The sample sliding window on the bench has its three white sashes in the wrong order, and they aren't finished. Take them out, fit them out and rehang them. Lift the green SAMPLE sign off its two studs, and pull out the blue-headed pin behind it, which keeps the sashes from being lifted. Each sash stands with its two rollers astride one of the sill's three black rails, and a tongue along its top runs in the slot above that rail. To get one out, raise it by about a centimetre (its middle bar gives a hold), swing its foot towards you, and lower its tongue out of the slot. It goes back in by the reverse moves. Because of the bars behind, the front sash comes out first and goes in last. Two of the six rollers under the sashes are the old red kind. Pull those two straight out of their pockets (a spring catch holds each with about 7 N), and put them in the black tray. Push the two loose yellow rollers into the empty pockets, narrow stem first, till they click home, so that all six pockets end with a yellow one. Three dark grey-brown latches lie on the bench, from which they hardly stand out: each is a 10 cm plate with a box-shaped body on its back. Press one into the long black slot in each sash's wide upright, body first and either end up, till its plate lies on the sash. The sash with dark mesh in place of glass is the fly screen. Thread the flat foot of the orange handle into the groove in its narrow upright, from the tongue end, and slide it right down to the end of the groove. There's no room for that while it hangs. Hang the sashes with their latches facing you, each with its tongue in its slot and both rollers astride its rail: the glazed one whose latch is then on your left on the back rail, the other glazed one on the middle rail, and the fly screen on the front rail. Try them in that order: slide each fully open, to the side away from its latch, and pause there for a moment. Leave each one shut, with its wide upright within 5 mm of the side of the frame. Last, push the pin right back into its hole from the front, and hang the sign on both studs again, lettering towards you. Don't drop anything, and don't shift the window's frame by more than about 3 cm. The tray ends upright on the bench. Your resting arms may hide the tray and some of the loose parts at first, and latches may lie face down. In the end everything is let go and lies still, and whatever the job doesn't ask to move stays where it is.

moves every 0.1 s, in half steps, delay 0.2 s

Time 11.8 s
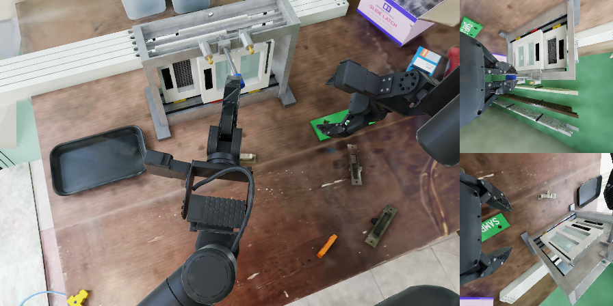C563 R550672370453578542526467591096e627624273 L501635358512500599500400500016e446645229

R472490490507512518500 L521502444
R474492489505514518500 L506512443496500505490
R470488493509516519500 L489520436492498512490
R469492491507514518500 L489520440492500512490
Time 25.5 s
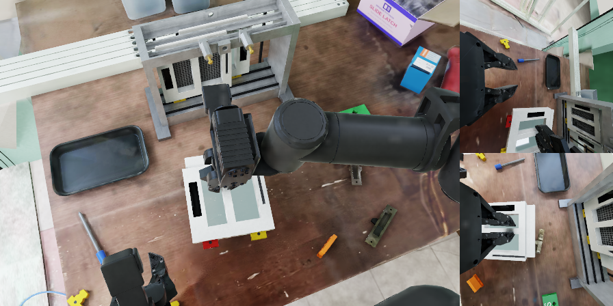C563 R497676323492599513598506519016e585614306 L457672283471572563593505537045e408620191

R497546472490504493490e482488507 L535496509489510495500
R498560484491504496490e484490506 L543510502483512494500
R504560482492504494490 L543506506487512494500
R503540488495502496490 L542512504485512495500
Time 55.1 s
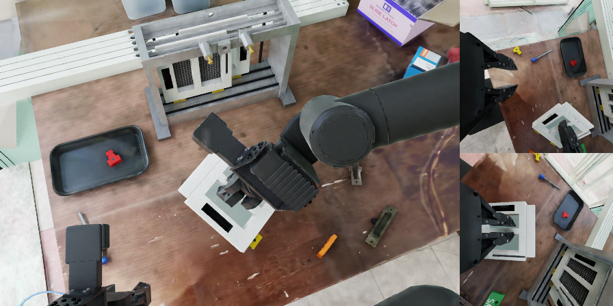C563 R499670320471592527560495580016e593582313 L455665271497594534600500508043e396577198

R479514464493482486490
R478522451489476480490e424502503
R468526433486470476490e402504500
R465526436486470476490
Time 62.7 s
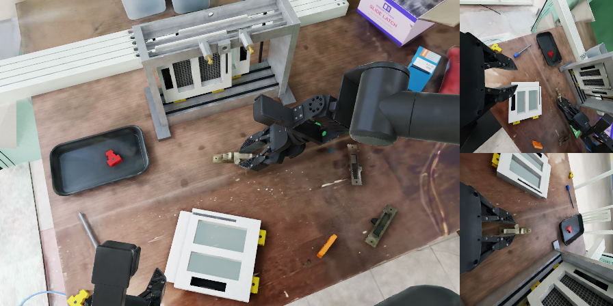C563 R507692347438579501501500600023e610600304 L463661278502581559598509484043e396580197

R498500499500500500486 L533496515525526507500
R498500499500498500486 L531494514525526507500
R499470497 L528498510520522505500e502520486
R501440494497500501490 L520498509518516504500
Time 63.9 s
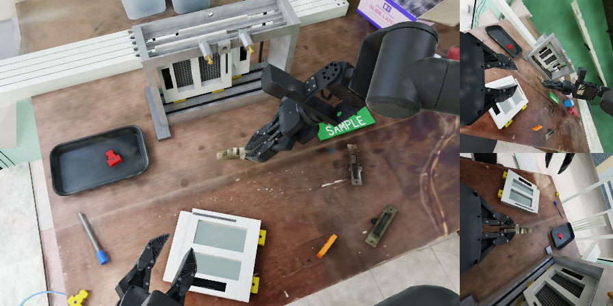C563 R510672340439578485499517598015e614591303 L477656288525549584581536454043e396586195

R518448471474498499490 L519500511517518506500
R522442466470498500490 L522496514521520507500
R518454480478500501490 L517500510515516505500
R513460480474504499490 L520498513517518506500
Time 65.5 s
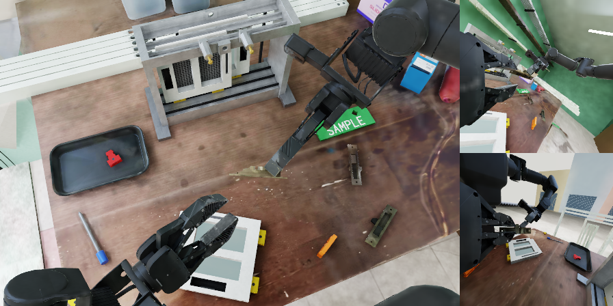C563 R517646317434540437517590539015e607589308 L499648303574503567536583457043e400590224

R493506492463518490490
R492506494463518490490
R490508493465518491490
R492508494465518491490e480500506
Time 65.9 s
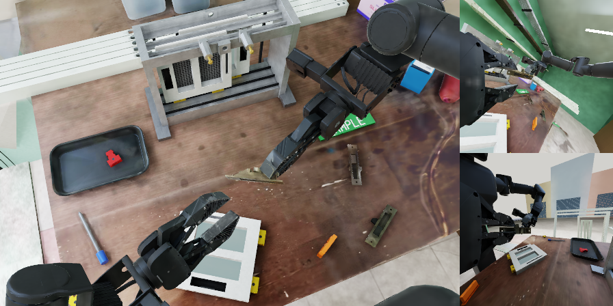C563 R515646315428528436526596513015e602592309 L500648303575502566535583457043e400590226

R493510492464516488490e482496507
R494512493466516487490
R494510493465518489490
R496512494464518488490
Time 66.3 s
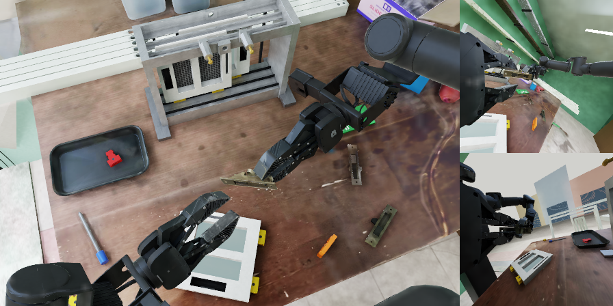C563 R512646313422516440532594484015e598593310 L500648304575502566535583458043e400590226

R497514492464516486490e484492506
R501512494480508491490e489488506
R504510495495500496490
hold
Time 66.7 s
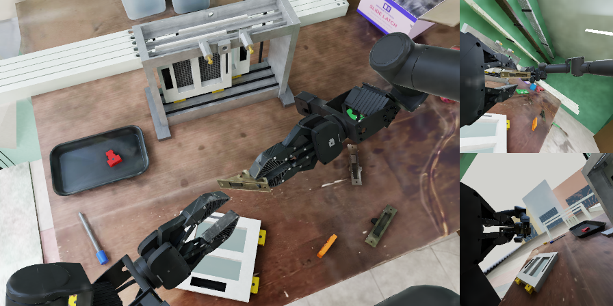C563 R510647312416508447534584458015e597594310 L500648304575502566535583458043e400590226

hold
hold
hold
L510502511
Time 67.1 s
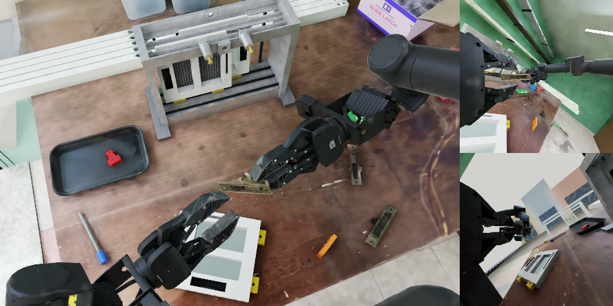C563 R511648312416508447535584458015e596594311 L500648304575502566535583458043e401590226

L518502519499498502500
L521500521
L519500515
L517502512
L510502511499498502500
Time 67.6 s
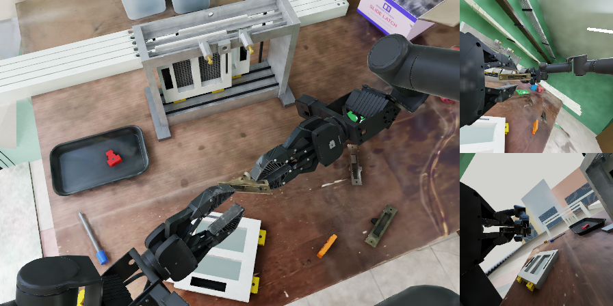C563 R511648312416508447535584458015e596594311 L503648307574503567535584458043e402591229

L507500508
L511498505
L512500508
L513502510
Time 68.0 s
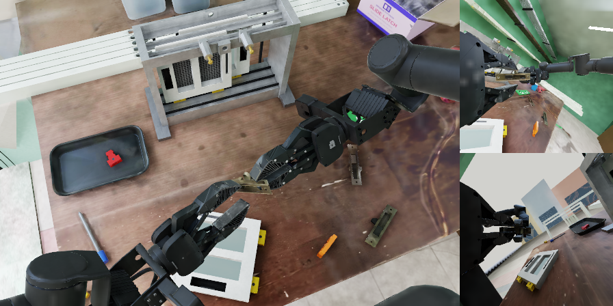C563 R511648312416508447535584458015e596594311 L504649309573504568534584458043e403591231

L506502505498500499460
L502500501498500499460
L500500500500500500466
L500500500500500500479
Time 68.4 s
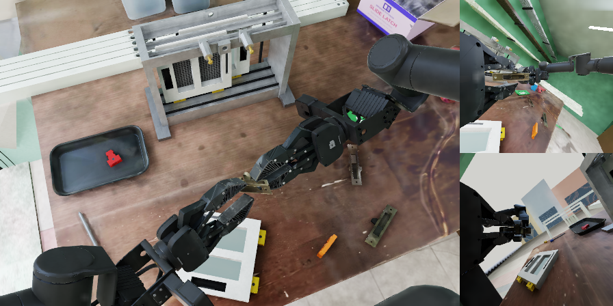C563 R511648312416508447535584458015e596594311 L506649310574504568535584457028e404591233

L500500500501500498479
L500500500501500498479
hold
hold
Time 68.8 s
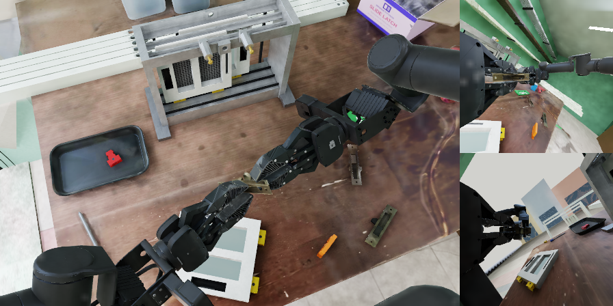C563 R511648312416508447535584458015e596594311 L506649310574504568535583457022e404591233

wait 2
R500500500500500500516 L495510487485502509490
R500500500500500500516 L487520475473506516490
R499498502500502500514 L481526465467508520490
R500496504500502500505 L479530464467508520490
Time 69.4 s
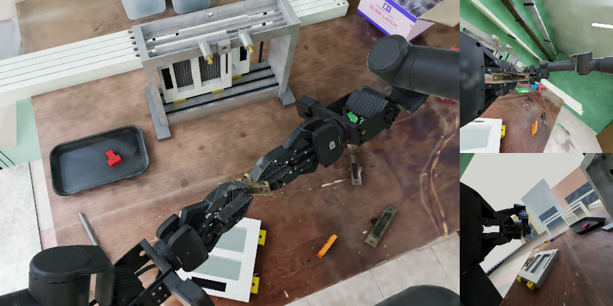C563 R511648312416508446535583458016e596594311 L506649310574507567533583455022e403590232

R524492524506504501500 L481530465470506519490
R547488543512504499500e516482498 L483534464470506519490
R552500541512504497500e513480499 L488514477479504513490
R532506527523504493500 L486510478479504513490e494482480
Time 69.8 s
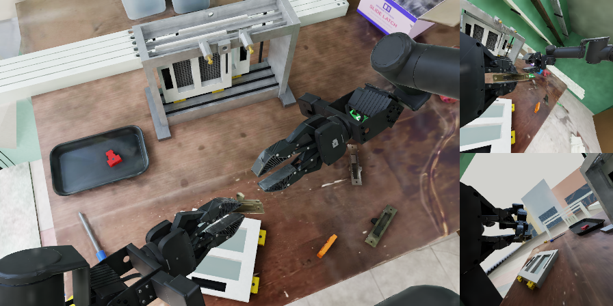C563 R513647314415509448535584459031e598592310 L502656303574535557518572433022e400582226

R523512521534506489500 L482520472470506517490e495480482
R520508518538508488500 L482516472470506517490
R516506514538508488500 L483512475472506518490
R510504511538508488500 L482516472470506519490
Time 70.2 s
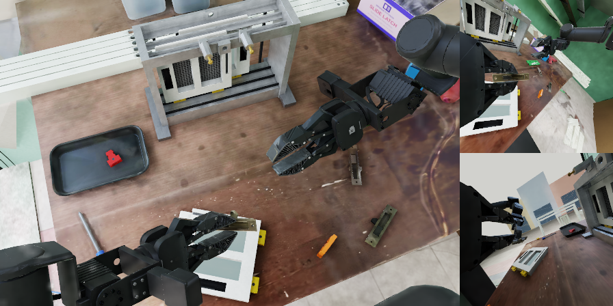C563 R519647321414522454537589474031e606585308 L499660297571554545507558419022e399577223

R508504512537508490500 L484516471470508519490
R507504510537508490500 L484516471470508519490
R507506510537508490500 L484516471470508519490
R505504509539508491500 L482518472470508519490
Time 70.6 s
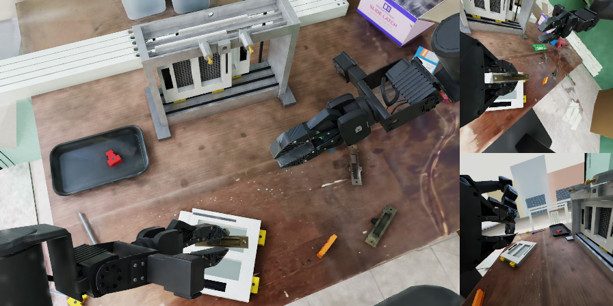C563 R520648324413539469542590496031e620578301 L496665290565571527497538408022e400571226

R502504510539508491500 L483520475470508519490
R503504508537510490540 L483520475470506519490
R502504510537510490540 L482520472470506519490e525488542
R501504507537508490540 L482520472470508519490e526494545
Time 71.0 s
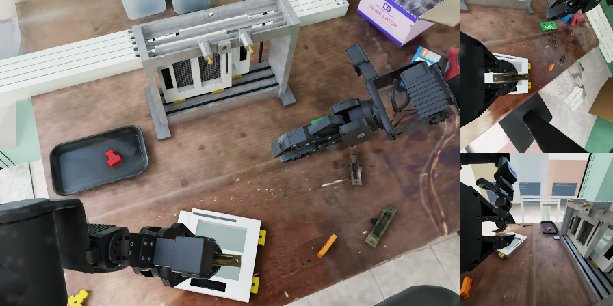C563 R521650328415551487549585517035e631577292 L492669283555583505488514402022e404566234

R499504508539508491538 L484524473470508519490
R499504508537508490526 L488544477474506515490
R499506508536510492516 L489562480479504513490
R496508509536510492506 L493544486488502508490
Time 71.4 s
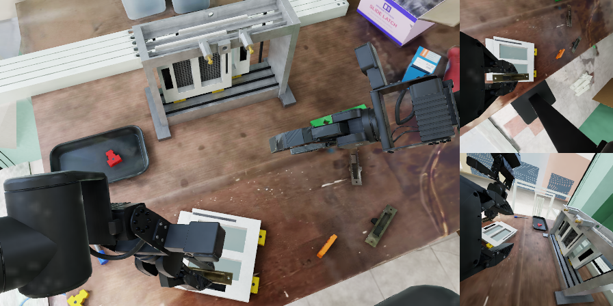C563 R521650331418557505555576534079e637578284 L489673278544589486483493402022e409564242

R498512505535510490500 L497516492
R495512506535510490500
R493512506535512491500
R491514505533512491500
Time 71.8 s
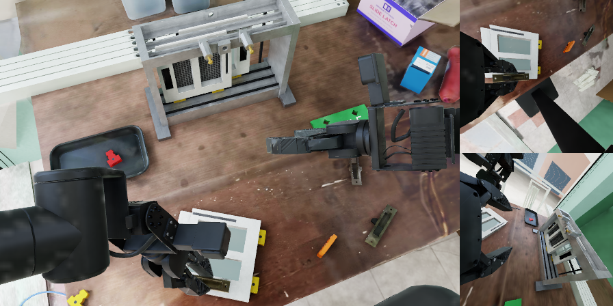C563 R520650336424557531564558551096e640580280 L487681275539589477481483403022e413567249

R488514503531510490500
R483514508533510491500
R481516509533512491500
R477522507532514492500
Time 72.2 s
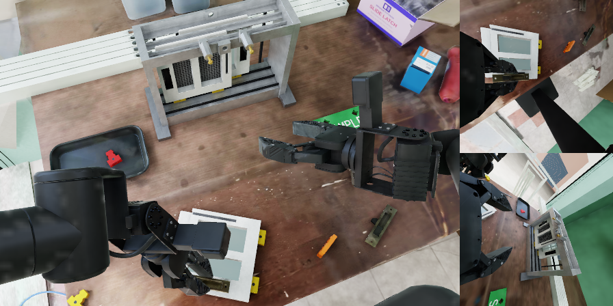C563 R519650339430551549571541557096e638582283 L487681275539589477481483403022e413567249

R475522513532514492500e438546556
R468524517529516493500e426556557
R461518524530518496500
R447516527529518498500
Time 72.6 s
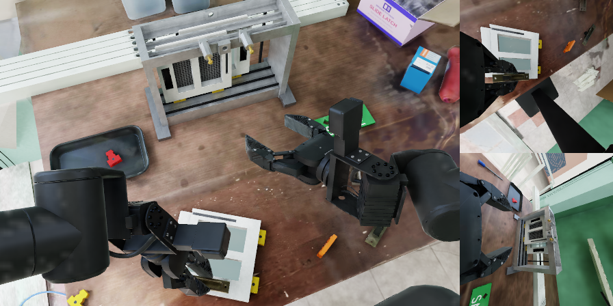C563 R514651345440537571580519557096e625589296 L487681275539589477481483403022e413567249

R440516530529520500500
R455512517518512499500
R454514519515512500500
R456508531519516502500
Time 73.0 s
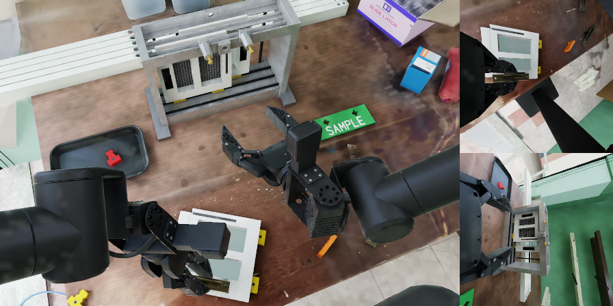C563 R505652352451522585587507548096e607600305 L487681275539589477481483403022e413567248

R446508524518514504500e426562498
R470508513510510502500e465546491
R481512509506510501500
R479508513508510501500
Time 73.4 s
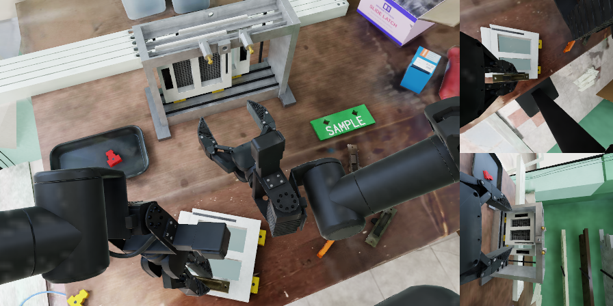C563 R496653358459511591591503541096e593608307 L487681275539589477481483403022e413567248

R474506510508508501500
R481506509506506501500
R484504506506504501500e485530485
R488504503505504502500e490532483
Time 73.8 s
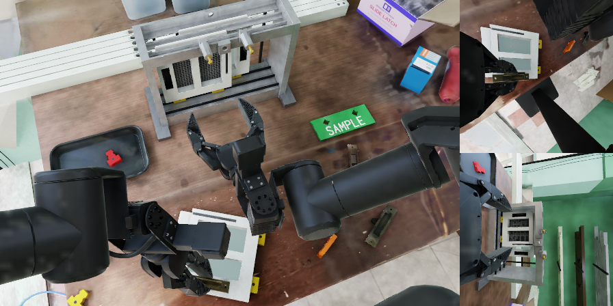C563 R492654360464506593593501536096e586613306 L487681275539589477481483403022e413567248

R492508503504506502500
R490506502504506500500
R488504503504504500500
R491504500e496524485
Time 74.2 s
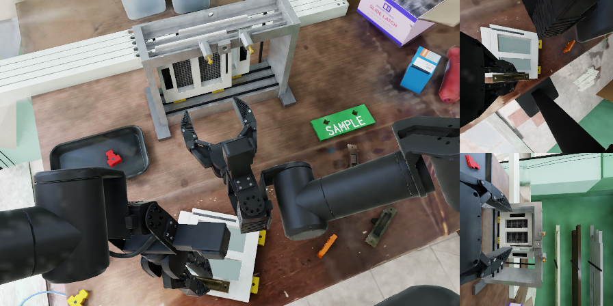C563 R489654363468501595595500532096e583618303 L487681275539589477481483403022e413567248

R496504498e504520486
R505506498
R503504497
R503502497
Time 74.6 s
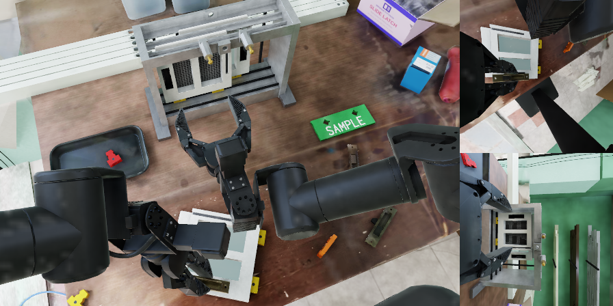C563 R487654363468500595595500532096e581621302 L487681275539589477481483403022e413567248

R503502497
R503502497
hold
hold
hold
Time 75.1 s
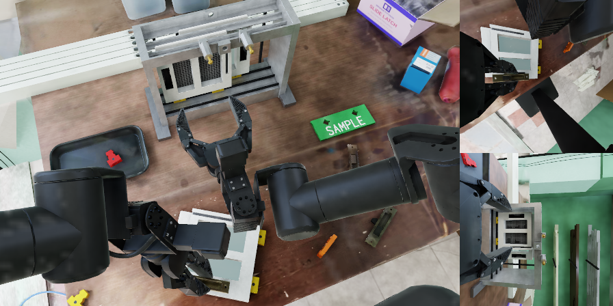C563 R488654363469500595595500531096e582621302 L487681275539589477481483403022e413567248

hold
L502506505500502500490
L503514508500504500490
L503512508
L501506503
L501508503
L502514501
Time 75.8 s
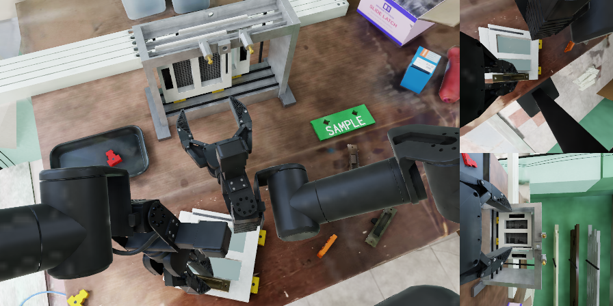C563 R488654363469500595595500531096e582621302 L488683276538589476480483404022e414568250

L502518501
L500520500
L503514503
L508510506
